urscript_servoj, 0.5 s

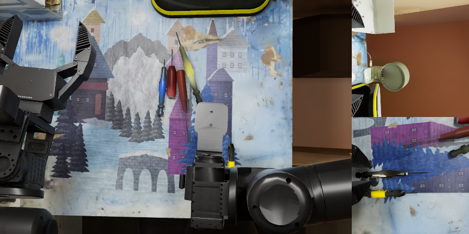R joints -47 -29 96 -121 -134 -12 -86, 188 0 40, -7 1 -100, -12 -99 0, 21. L joints 19 11 3 -137 10 38 -6, 476 211 224, 95 -20 -26, -20 -98 1, 94. Camera 305 -17 853, 0 9 -100, -9 -99 -9
servoj([-0.8149, -0.4983, 1.6784, -2.1094, -2.3421, -0.2044, -1.4926]) # right
rq_move(199) # right
servoj([0.3305, 0.1898, 0.0509, -2.3857, 0.1772, 0.6563, -0.1011]) # left
rq_move(0) # left

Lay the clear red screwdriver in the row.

servoj([-0.8679, -0.4876, 1.6971, -2.1010, -2.3785, -0.1920, -1.4811]) # right
rq_move(196) # right
